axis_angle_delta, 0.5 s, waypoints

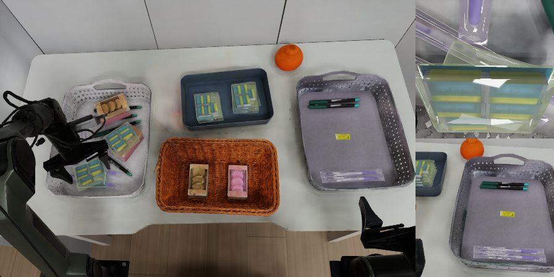R 113 -302 281, 88 2 -48, 4 -100 3, 100. L 275 367 41, -32 -12 -94, 34 -94 0, 99. Camera -2 1 864, 40 4 -92, -3 -100 -6

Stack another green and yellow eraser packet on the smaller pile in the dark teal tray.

right position: 0.0 0.0 0.0
left position: 0.1 0.0 -0.2; rotation: 0.13 -0.98 0.11 0.2; gripper: 6.8
